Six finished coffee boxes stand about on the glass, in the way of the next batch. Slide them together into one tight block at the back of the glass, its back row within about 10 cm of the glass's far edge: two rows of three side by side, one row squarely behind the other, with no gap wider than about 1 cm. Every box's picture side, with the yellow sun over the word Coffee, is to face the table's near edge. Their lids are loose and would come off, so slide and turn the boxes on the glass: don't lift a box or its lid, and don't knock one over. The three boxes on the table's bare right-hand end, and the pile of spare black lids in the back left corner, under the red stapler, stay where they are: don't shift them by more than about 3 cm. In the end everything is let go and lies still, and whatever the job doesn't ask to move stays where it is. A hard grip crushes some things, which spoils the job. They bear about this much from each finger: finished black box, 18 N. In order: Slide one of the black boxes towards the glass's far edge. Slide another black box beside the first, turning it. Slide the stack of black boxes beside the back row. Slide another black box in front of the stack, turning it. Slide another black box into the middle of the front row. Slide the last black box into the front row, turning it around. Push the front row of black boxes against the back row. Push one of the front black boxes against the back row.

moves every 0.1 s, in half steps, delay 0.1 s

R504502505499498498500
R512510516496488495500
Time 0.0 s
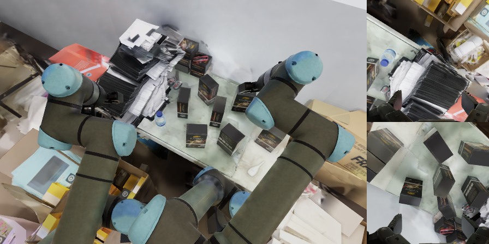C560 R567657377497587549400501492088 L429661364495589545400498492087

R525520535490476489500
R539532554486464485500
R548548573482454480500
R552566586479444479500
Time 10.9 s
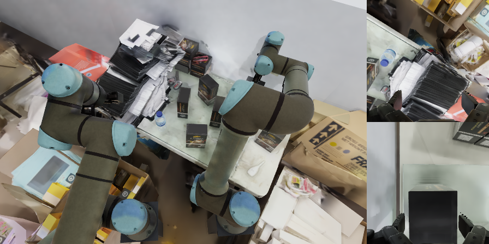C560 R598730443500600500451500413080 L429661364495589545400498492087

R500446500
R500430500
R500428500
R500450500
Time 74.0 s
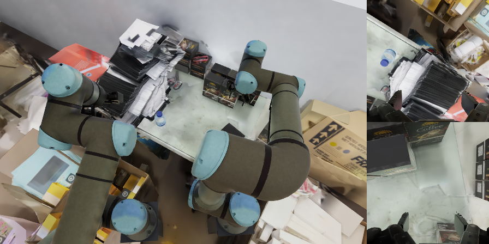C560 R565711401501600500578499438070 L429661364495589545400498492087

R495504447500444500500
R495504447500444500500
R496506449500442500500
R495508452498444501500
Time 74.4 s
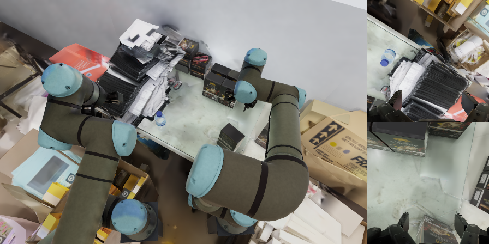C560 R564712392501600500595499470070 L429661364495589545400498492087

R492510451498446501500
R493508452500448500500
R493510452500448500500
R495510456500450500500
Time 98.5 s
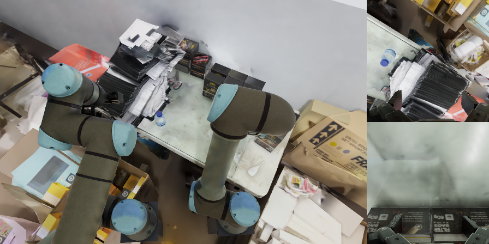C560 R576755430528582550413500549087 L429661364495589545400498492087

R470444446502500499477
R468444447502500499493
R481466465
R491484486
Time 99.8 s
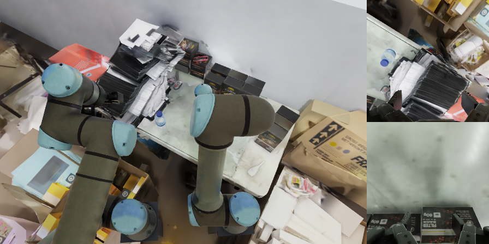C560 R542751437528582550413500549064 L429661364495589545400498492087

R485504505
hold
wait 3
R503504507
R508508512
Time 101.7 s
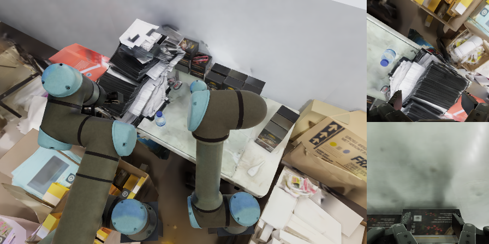C560 R540755445528582550413500549064 L429661364495589545400498492087

R503500505
R502500504
R502502504
R503502505
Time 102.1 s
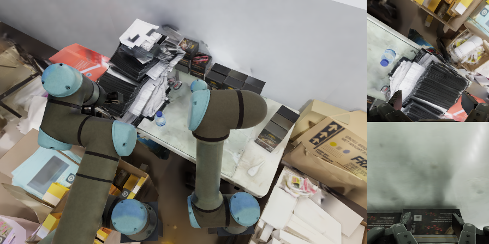C560 R541755446528582550413500549064 L429661364495589545400498492087

R503502505
R503500505
R502500504
R502500504
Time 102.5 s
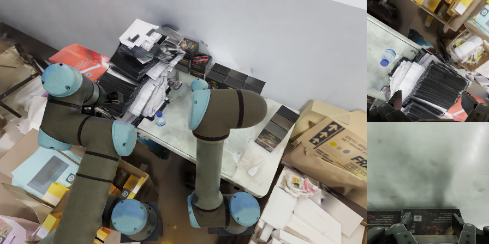C560 R541755447528582550413500549064 L429661364495589545400498492087

R502500504
R503502505
R502502504
hold
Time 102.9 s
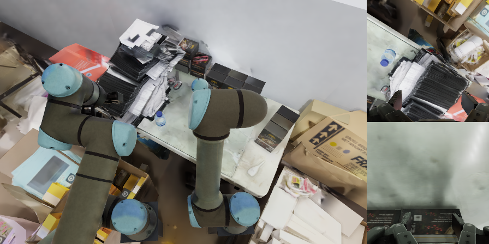C560 R542755447528582550413500549064 L429661364495589545400498492087

hold
hold
hold
R490480485500498500524
R482460467500498500524
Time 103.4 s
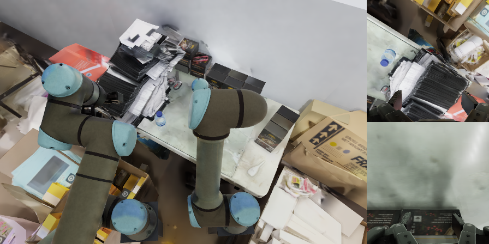C560 R542755447528582549413500549064 L429661364495589545400498492087

R473442453502500499523
R473442453502500499510
R495430462496500502500
R517416470494500505500
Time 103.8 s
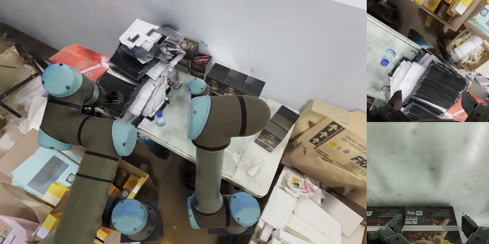C560 R538746440528582550413500549088 L429661364495589545400498492087

R533406476492500506500
R532404478492500506500
R532404478491500504500
R532404478491500504500
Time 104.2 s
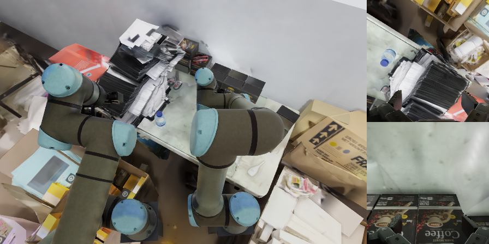C560 R543730435525586545413500549088 L429661364495589545400498492087

R533404476491500504500
R534404477492500506500
R532404478492500506500
R531406476492500506500
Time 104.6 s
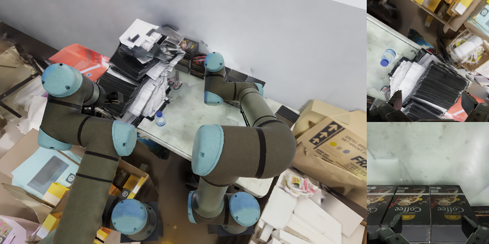C560 R549713431522589539413500549088 L429661364495589545400498492087

R519438484
R510472493
hold
hold
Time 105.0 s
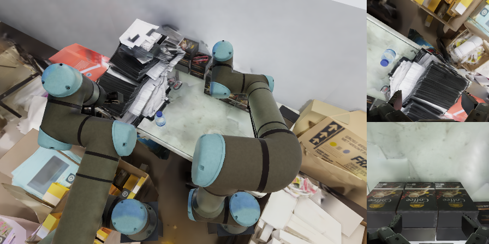C560 R552704429520591536413500549088 L429661364495589545400498492087

hold
hold
hold
hold
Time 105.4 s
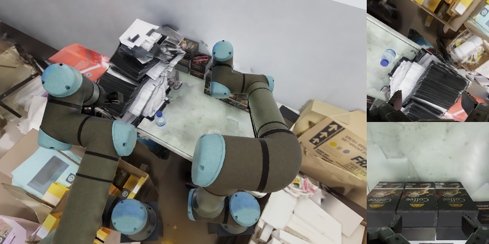C560 R552703429520591537413500549088 L429661364495589545400498492087

hold
hold
hold
hold
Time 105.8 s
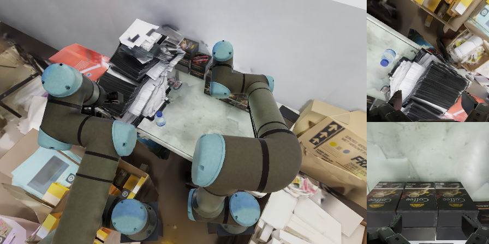C560 R552703429520591537413500549088 L429661364495589545400498492087

hold
hold
hold
hold
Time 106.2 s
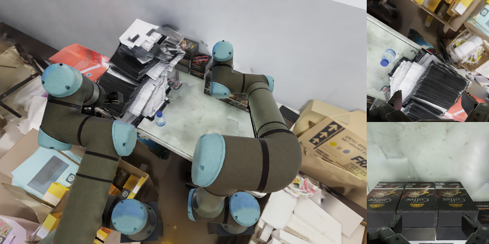C560 R552703429520591537413500549088 L429661364495589545400498492087

done
